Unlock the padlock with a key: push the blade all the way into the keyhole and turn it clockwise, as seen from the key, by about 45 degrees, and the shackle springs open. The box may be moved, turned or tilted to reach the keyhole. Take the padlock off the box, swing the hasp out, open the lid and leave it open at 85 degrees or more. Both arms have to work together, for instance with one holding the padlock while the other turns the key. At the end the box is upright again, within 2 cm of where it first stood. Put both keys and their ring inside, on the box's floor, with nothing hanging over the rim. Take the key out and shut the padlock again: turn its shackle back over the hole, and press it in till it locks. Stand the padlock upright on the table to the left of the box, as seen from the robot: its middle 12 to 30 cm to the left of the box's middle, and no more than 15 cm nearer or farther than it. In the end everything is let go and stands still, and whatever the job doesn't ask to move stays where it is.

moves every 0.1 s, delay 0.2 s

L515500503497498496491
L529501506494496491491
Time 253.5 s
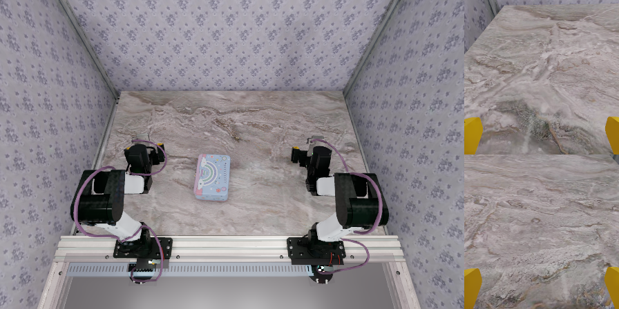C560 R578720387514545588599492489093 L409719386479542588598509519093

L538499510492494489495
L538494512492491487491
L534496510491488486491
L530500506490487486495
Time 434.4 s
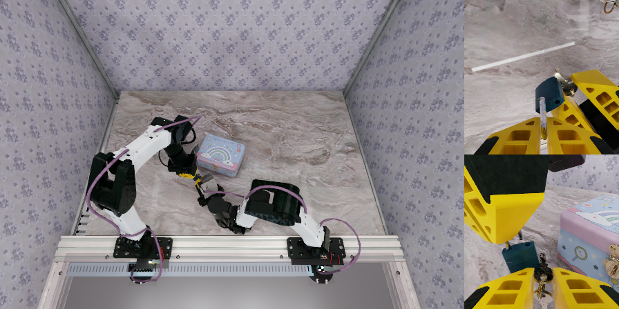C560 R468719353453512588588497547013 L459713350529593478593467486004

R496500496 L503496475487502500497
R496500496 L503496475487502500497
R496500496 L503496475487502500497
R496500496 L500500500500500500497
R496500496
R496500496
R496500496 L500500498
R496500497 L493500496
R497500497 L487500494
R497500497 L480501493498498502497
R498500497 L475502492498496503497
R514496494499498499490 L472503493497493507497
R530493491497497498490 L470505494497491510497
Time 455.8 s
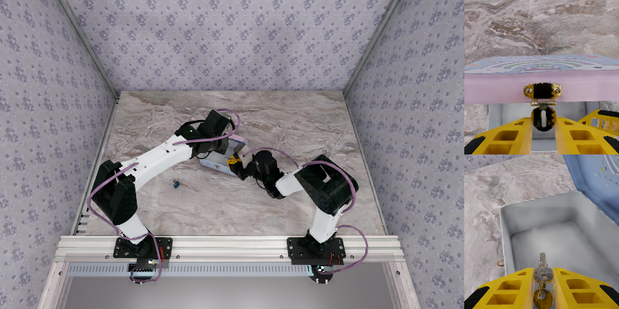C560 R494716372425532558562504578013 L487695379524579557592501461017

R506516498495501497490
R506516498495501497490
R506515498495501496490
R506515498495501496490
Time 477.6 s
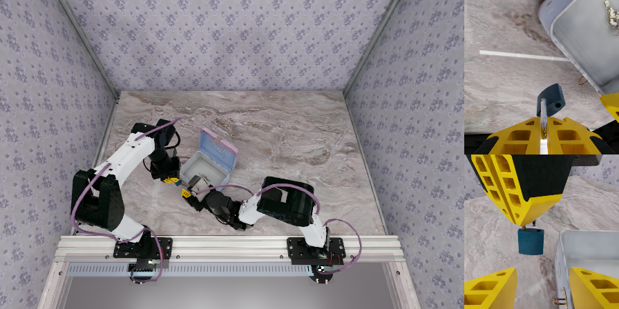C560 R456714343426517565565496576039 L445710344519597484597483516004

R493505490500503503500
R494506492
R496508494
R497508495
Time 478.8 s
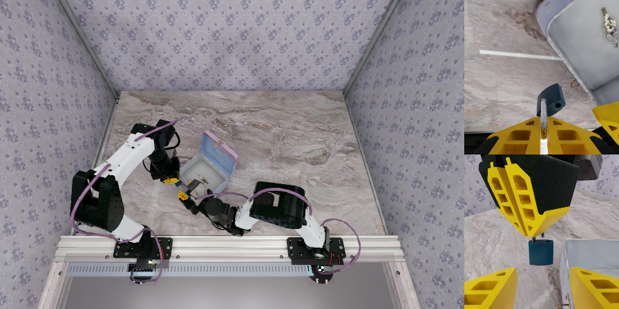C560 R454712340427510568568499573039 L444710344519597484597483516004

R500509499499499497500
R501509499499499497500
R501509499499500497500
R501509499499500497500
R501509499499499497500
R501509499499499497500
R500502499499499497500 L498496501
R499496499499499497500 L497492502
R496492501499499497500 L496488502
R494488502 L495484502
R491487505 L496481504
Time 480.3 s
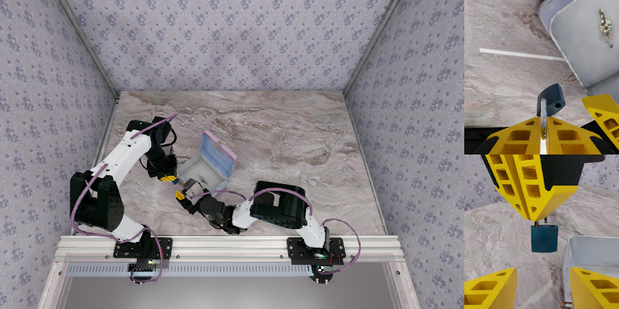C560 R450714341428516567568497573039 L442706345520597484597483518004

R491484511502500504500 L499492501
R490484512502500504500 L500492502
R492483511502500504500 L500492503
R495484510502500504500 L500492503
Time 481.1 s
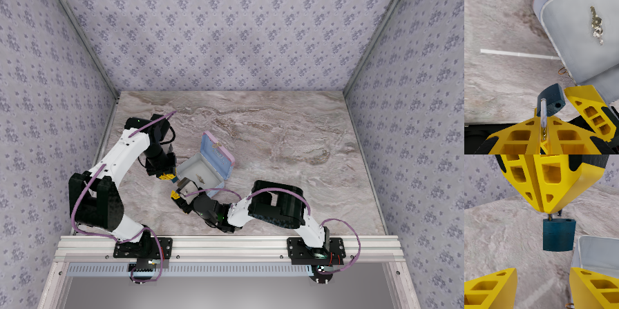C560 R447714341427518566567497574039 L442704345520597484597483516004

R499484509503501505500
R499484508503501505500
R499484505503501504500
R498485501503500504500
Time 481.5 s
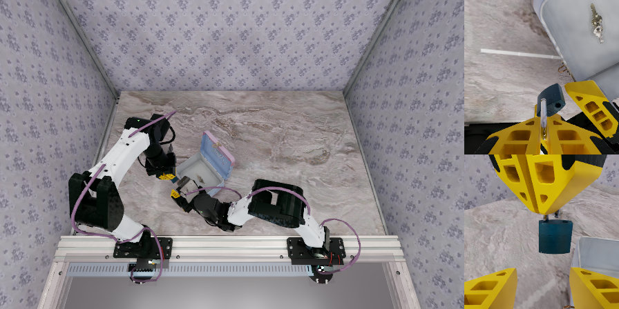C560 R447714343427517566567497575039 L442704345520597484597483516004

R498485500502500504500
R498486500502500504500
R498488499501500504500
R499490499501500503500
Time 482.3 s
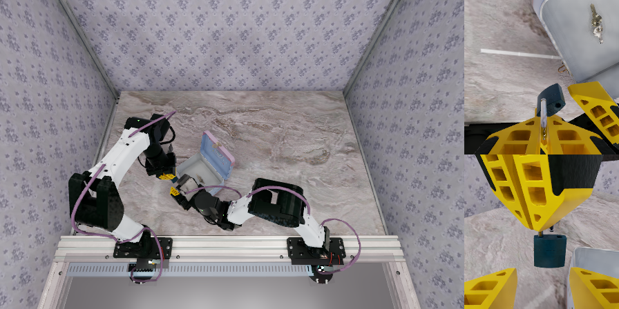C560 R446711344427514566567497574039 L442704345520597484597483516004

R500497499
R501497500
R501497501
R501497500
R500497500
R501497500
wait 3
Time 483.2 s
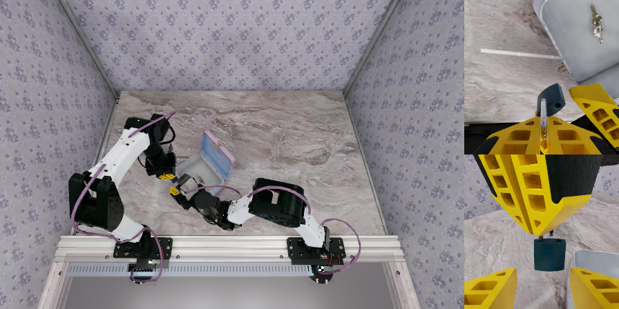C560 R446710344426513566567498574039 L442704345520597484597483516004

R500503500
R501503500
R499502504
R498502507
R497501508
R494502509
R493504509
R492508507
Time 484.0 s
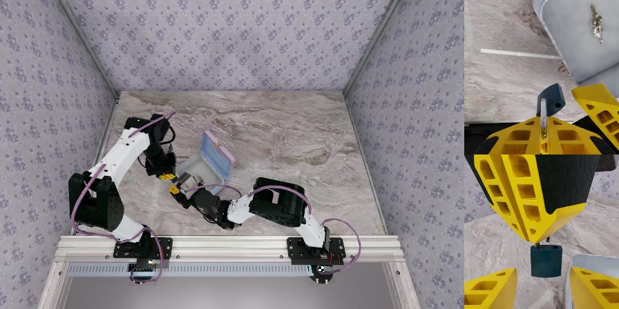C560 R446708346427511567568499574039 L442704345520597484597483516004

R492513506499499496500
R494517504498499495500
R495521503498499494500
R497524502498499494500
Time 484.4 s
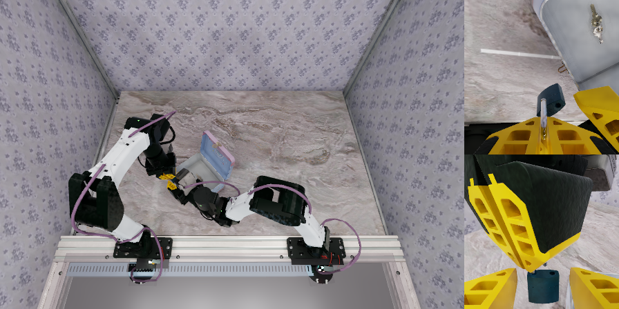C560 R444704347427508568568500574039 L442704345520597484597483516004

R498524502498499494500
R498524502498499494500
R498524502498499494500
R498523502498500494500
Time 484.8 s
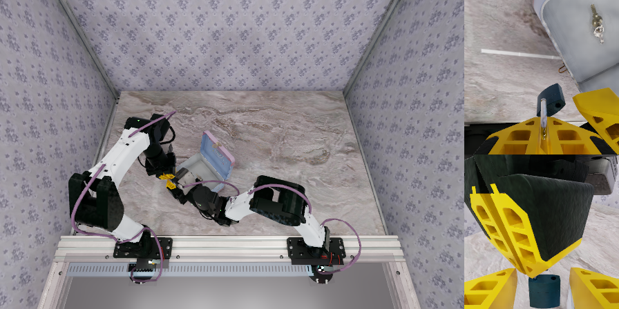C560 R444704347426508567567500574039 L442704345519597484597483516004

R499519501498500495500
R499510500499500497500
hold
hold
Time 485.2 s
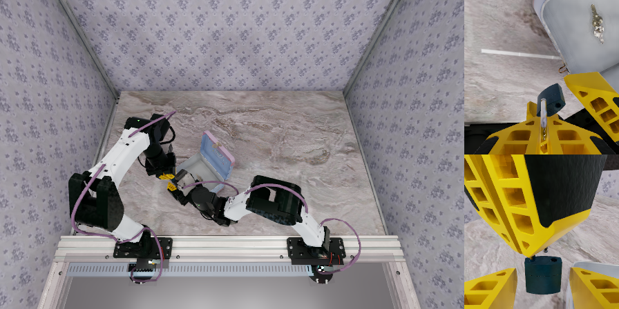C560 R443711348427514567567498574039 L442704345519597484597483516004

hold
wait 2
R501499500500500500495
R501500500500500500495
R501500500500500500490
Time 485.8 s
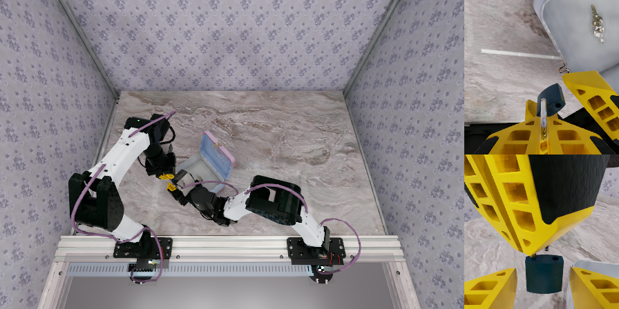C560 R443710348427513567567498574038 L442704345519597484597483516004

R500500500500500500490
R501500500500500500490
R501499500500500500494
hold
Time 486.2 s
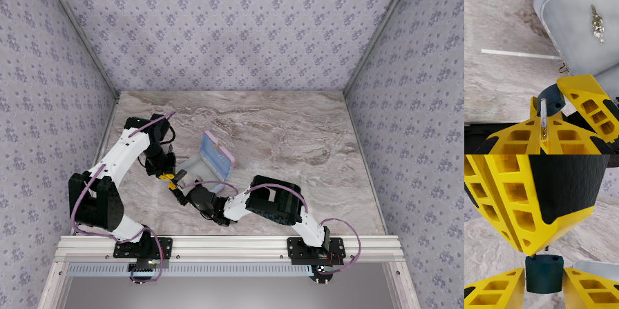C560 R443710348427513567567498574024 L442704345519597484597483516004

hold
hold
R500500499500500500495
R500500499500500500505
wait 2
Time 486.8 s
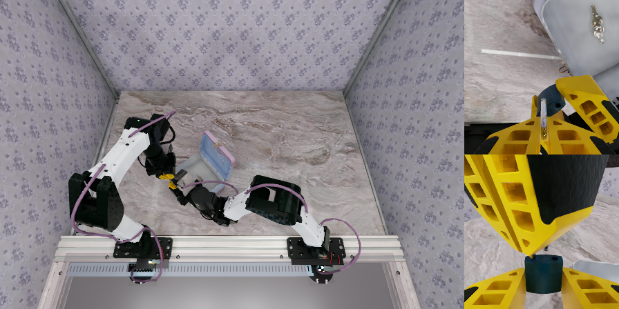C560 R443710348427513567567498574024 L442704345519597484597483516004

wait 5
L500500500504522496500
L500500500508543493500
L500500500511561490500
L500500500513572488500
L500500500510556491500
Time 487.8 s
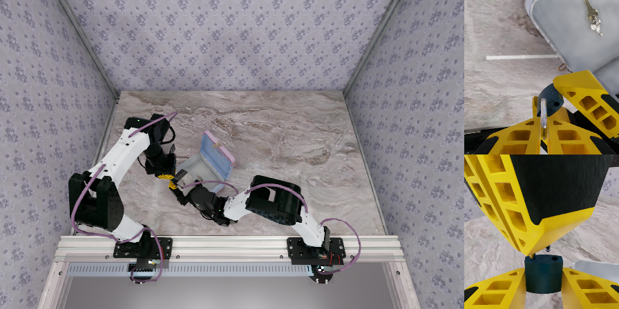C560 R443710348427513567567498574024 L442704345519597484597479490004

L500500500507537494500
L500500500503521496500
L500500500502512498500
L501500500501508498500
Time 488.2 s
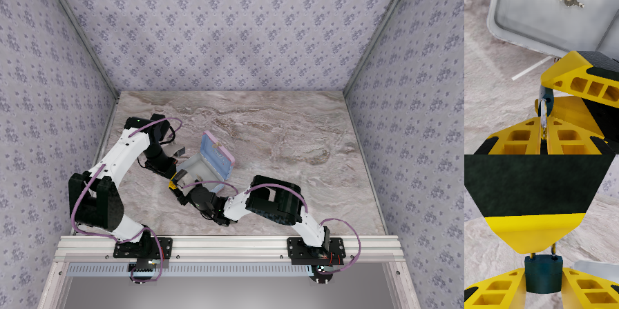C560 R443710348427513567567498574024 L442704345519597484583475450004

L501500500500505499500
L501499500500503499500
hold
hold
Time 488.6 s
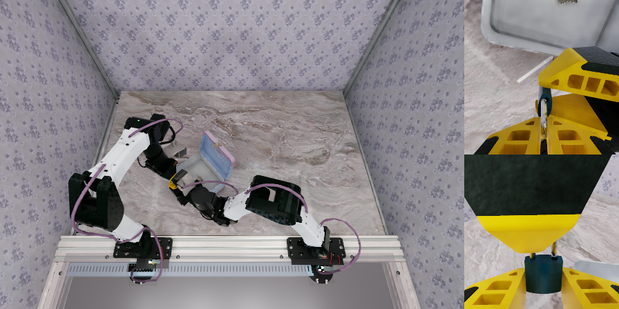C560 R443710348427513567567498574024 L442704345519597484579475444004

hold
hold
L501499500501506498500
L501500500502513497500
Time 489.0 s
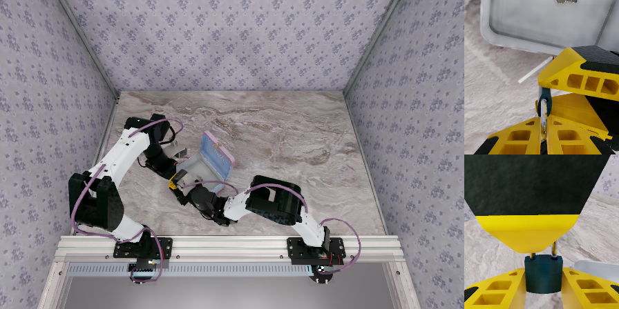C560 R443710348427513567567498574024 L442704345519597484578475443004

L501500500502513497500
L501500499501509498500
L501500499500505499500
hold
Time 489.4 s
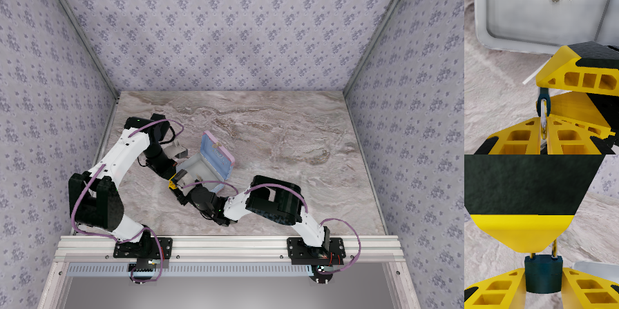C560 R443710348427513567567498574024 L442704346519597483572475435004

hold
hold
R501500500500500500516
R501500500500500500516
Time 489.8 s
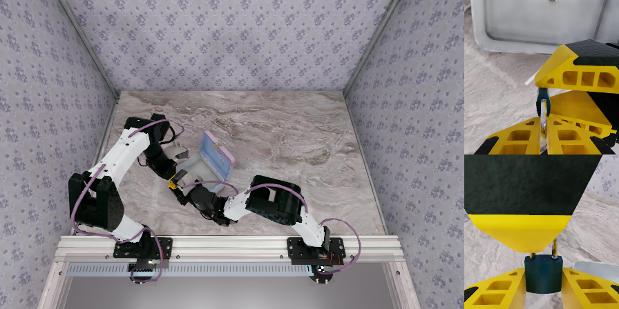C560 R443710348427513567567498574024 L442704346519597483570475434004

R501501500500500500510
L500503497
L500503496
L500503496
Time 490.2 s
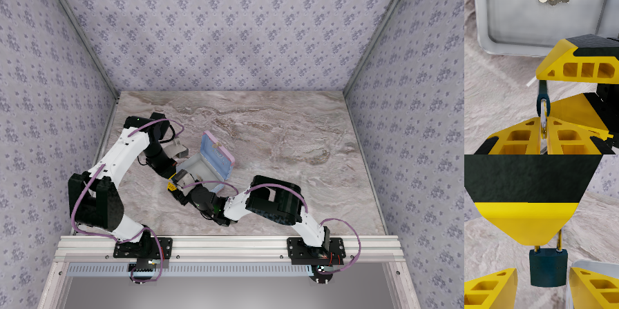C560 R443711348427513567567498574039 L442703346519597485570475433004

R507495494 L495504500498498500500
R515491487 L489504504498496501500
R520487485498501499500 L487507505499492502500
R519476482497502499500 L486508506500488504500
R516477485493504495500 L487511504501484506500
R517484489489507491500 L486515503502479507500
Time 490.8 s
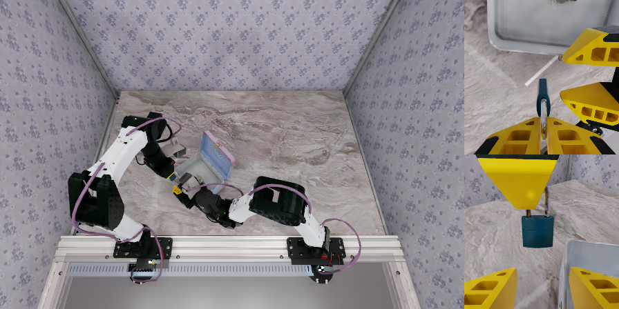C560 R449712344427518566566496575039 L439704347520597485573475437004

R519494494485509486500 L484516504503475509500
R520502495482510482500 L484514507505473510500
R519503495481510480500 L484510509508473511500
R519500494481510480500 L484510509508472511500
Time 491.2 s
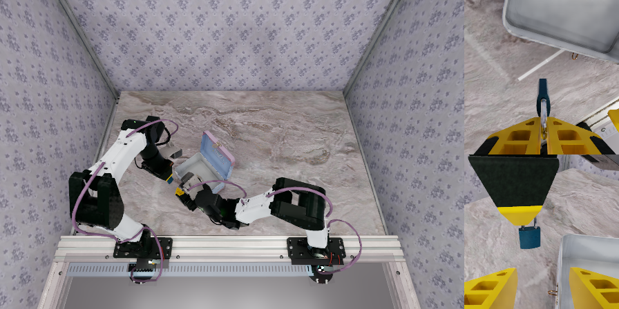C560 R454709341433534566569498572039 L437709346517597484585478452004

R516499495487508485500 L483510509508472511500
R513499496492506490500 L482511509508471511500
R510499497496504494500 L482511510508472511500
R505493498499503498500 L482511510509472511500
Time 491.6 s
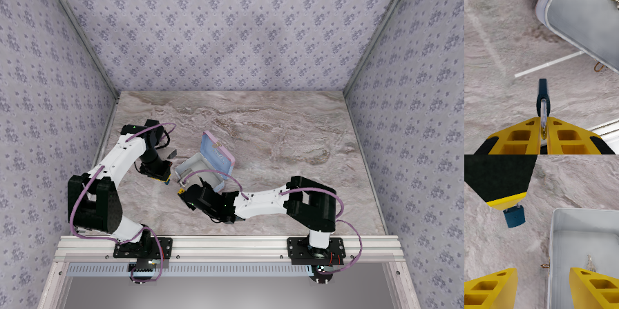C560 R457711340444554563574497568039 L434712346512599489595486473004

R500486499 L484513510509475510500
R497483500501502503500 L485515509509478509500
R497482501502502503500 L488510510508484507500
R497484502502502503500 L490509511508489505500
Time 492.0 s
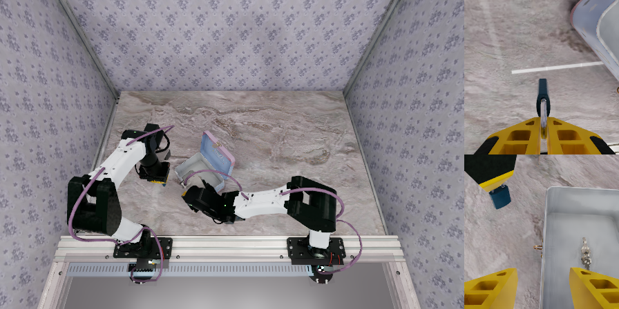C560 R459713339447558562574495567039 L431717345506600492600493494004

R499490502 L492509511508493504500
R500498501 L492511508507495504500
R501502500 L492511507506495504500
R500503500 L493508508506496504500
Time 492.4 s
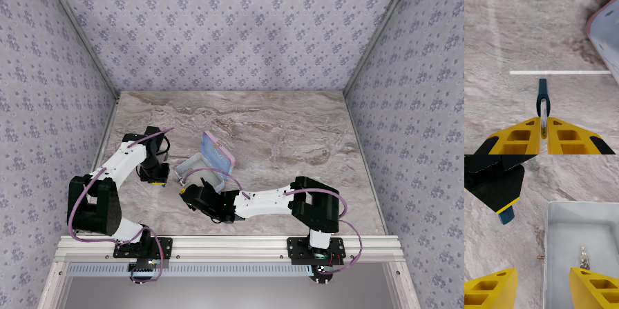C560 R458708340447555564575497566039 L430720346505600494600495500004

R500502500 L493508509506496504500
R499502500 L493509508505496504500
R500502500 L493511507505496504500
R499502499 L493509506504497504500
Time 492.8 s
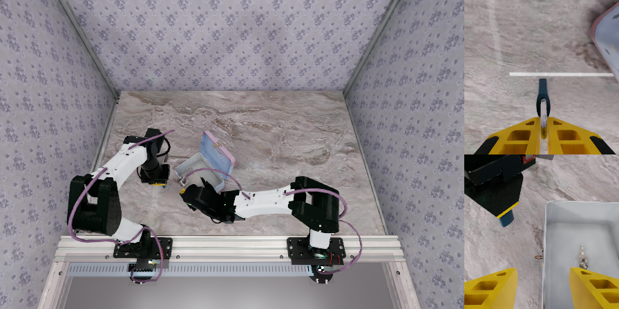C560 R459708340447555564576496565039 L430721346505600496600495501004

R499502500 L493507506504497504500
R500502500 L493505507504497504500
R500502500 L493505506503497504500
L493505505503497504500
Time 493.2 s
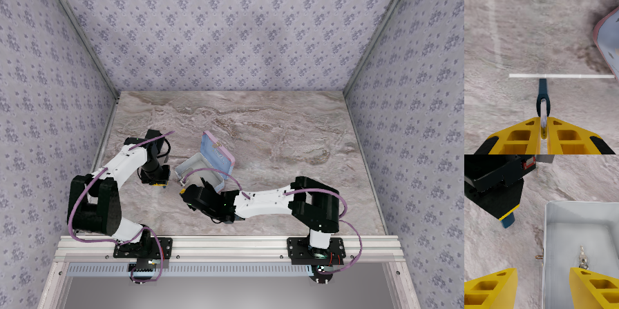C560 R459708340447555564576496565039 L430722346505600497600495501004

L493505505503497504500
L494504504503497503500
L496502504502498502500
L497501503
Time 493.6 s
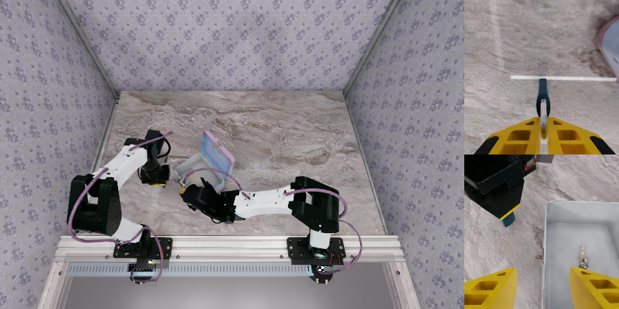C560 R459708340447555564576496565039 L429723347503600498600497502004

hold
hold
hold
hold
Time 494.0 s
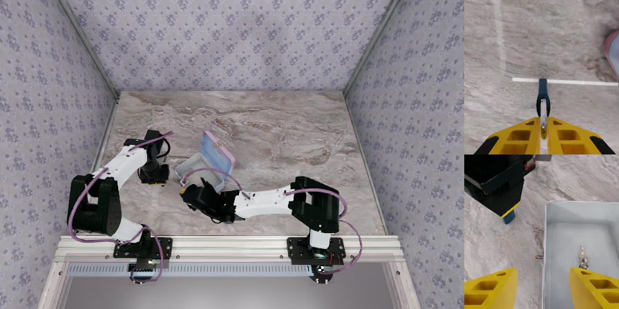C560 R459708340447555564576496565039 L428724348502600500600498503004

hold
L501503499
L501507499
L501510499
L501510500
L501509501
L501508502
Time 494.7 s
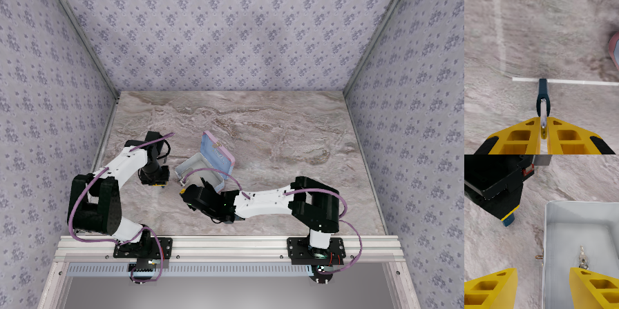C560 R459708340447555564576496565039 L428726347502600499600498503004

L501509502
L501509501
L501510500
L501511500
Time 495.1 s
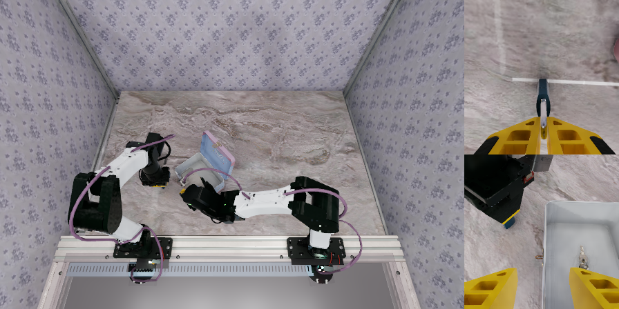C560 R459708340447555564576496565039 L428727347502600500600498503004

L501509500
L501507500
L501506500
L501506500
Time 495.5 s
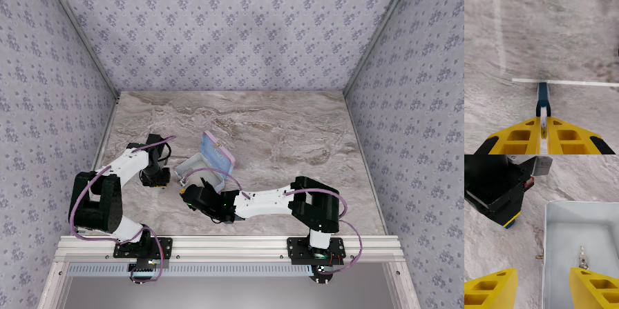C560 R459708340447555564576496565039 L428729347502600500600498503004

L501506500
L501506500
L501506500
L501506500
L501506500
L501506500
L501506500
L501506500
L501506500
L501506500
L501506500
L501501500499500500523
L500497499499500500523
L500488499499500500515
L500477498
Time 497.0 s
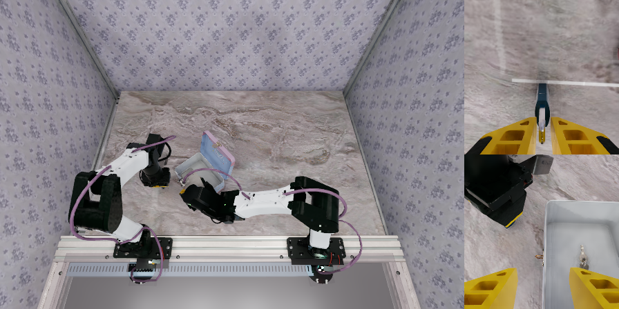C560 R459709340447555564575496566039 L428729348502600500600498503025

R499505501494501495500 L499469498501501500500
R498510502488502490500 L497462498504503500500
R498513502483502486500 L493461495508506499500
R501514503480503483500 L489462491511510499500
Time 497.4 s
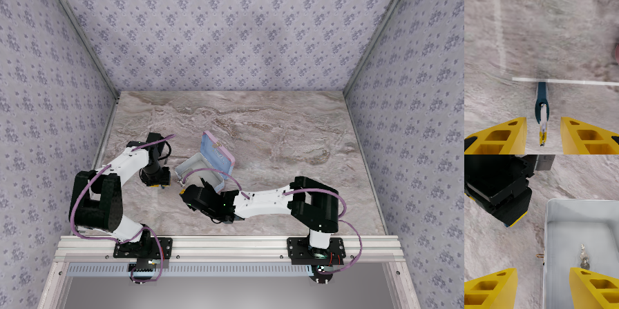C560 R457710339448559562575496566039 L428726348502600500600498504025

R507519502479504480500 L486465488514514499500
R511524500478504478500 L485470484514518499500
R514527497479503479500 L485475481514520499500
R517526495482503481500 L487477483514521499500
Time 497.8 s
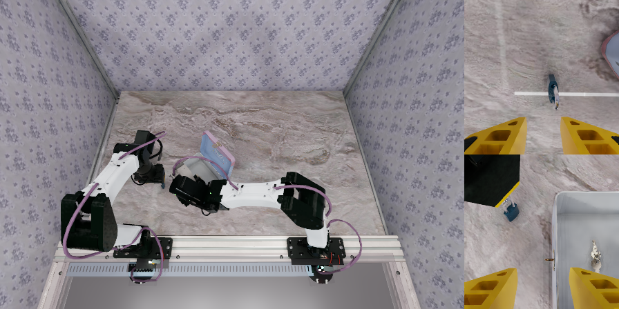C560 R453713342457574552576499564039 L423717347503599516600498497025

R518519495487503485500 L495483487510518498500
R516516495491502489500 L500484489510518497500
R513512496494502492500 L502486490509517497500
R509510499496502495500 L500485490510516497500
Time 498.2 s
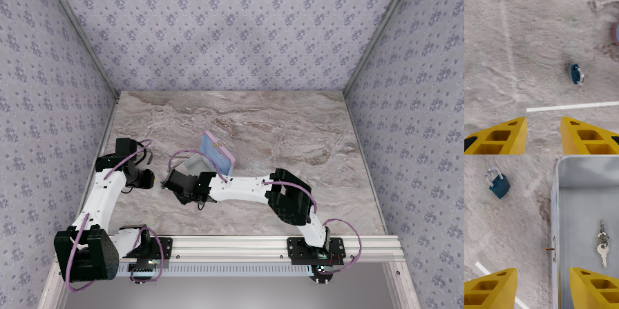C560 R455720341468585542577497564039 L417712344504596527599500485025

R508509500497502495500 L503484493509514497500
R508509501498502496500 L506488494506512497500
R508510501498502496500 L509492495503510497500
R508511501498502497500 L510493495502508497500
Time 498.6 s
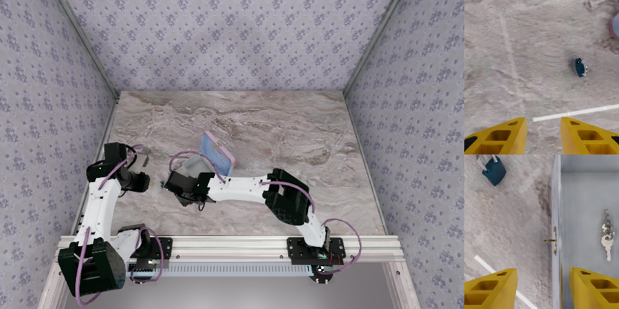C560 R455722340470586540577497564039 L415710342507594534597501478025

R508513501498501497500 L509493495502506497500
R508513501498501497500 L508493495502505497500
R507510502499502497495 L508493496502505497500
R506507502499502497495 L507494497502504498500
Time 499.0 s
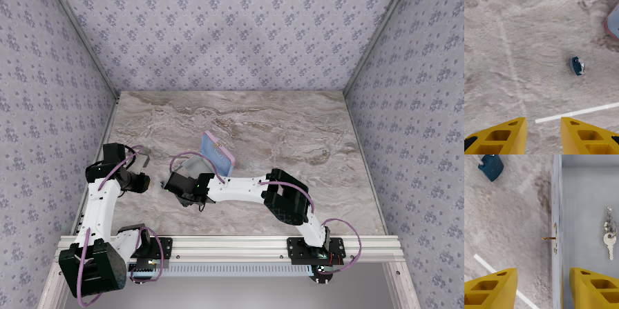C560 R456724340470587540577497564039 L415710342508594534597501474025

R506505502499502498490 L505495498501503498500
R506504502499502498490 L503497499
R506504502499502498490 L501497501
R506504502499501498490 L499497502
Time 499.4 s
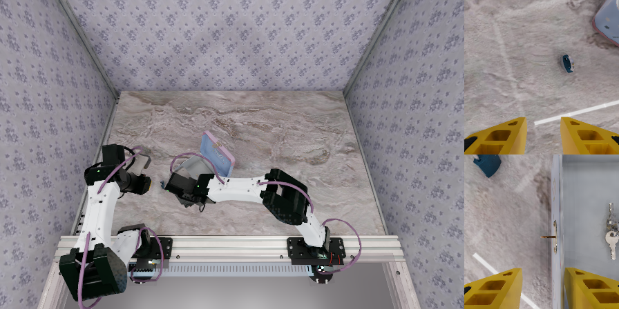C560 R456725340471587540577497563027 L417709341512593534596499471025

R505504501499501498490 L499497503
R505504500499500498490 L499497503
R503503499500500498492 L499497503
R503502498500500498494 L499497503
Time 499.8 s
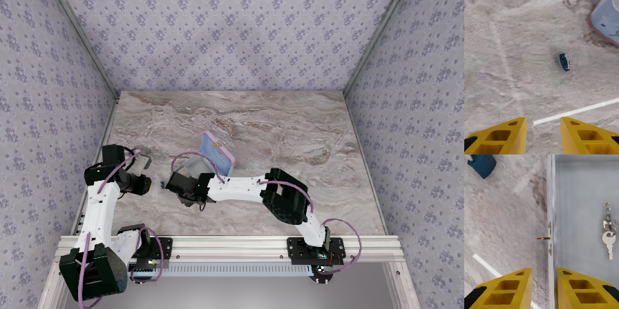C560 R457725341471587540578497562012 L417709340512593534595498470025

R502502498500500498495 L499497503
R502501498500500498495 L499498502
R502501499
R502501499
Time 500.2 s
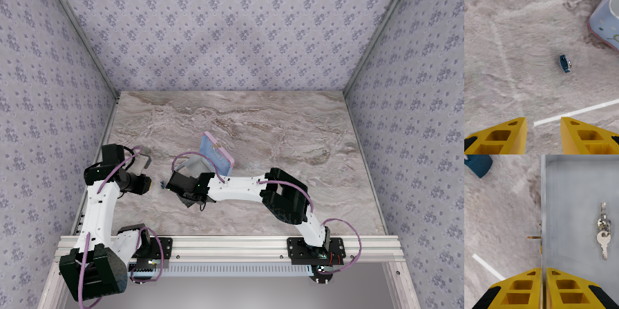C560 R457726341472587540579497562002 L417708341512593535595499470025

R502501500
R502501500500500499505
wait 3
R501501501500502499500
R501500501500504499500
R502500503500507499500
R503500503500510499500
R503500504500514499500
R504500505500516499500
